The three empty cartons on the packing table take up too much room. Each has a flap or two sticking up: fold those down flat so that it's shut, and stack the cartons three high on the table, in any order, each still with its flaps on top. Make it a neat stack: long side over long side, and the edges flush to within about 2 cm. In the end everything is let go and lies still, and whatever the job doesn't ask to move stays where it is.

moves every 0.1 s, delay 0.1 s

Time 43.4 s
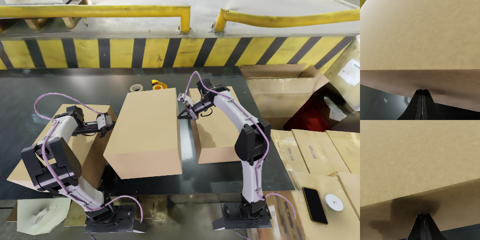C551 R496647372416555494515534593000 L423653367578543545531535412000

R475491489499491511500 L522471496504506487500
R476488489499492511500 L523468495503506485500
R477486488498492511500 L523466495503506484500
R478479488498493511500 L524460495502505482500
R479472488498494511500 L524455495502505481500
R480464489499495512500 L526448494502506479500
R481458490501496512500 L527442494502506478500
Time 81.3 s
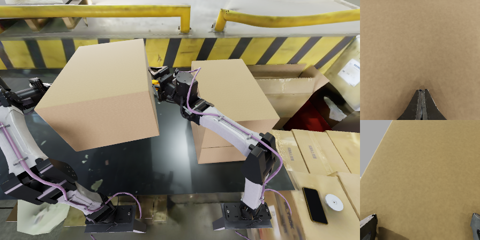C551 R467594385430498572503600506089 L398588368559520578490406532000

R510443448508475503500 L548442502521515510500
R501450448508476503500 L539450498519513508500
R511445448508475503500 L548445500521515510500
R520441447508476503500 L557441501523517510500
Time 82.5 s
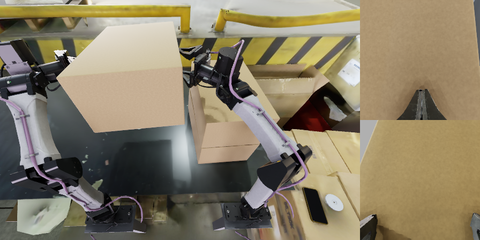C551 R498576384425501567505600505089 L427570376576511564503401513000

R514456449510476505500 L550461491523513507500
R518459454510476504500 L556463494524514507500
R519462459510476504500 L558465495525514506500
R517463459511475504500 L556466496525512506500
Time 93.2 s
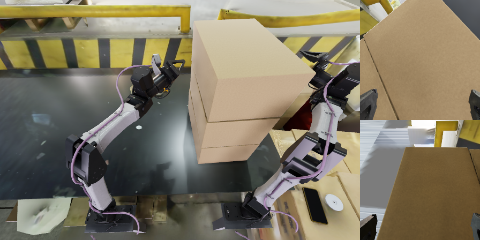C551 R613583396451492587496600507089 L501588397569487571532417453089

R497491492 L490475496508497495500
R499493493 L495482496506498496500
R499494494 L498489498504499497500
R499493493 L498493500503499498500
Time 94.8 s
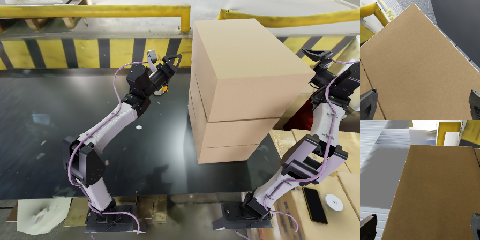C551 R612581394452491587497600509089 L498582396567480572530419449089

done
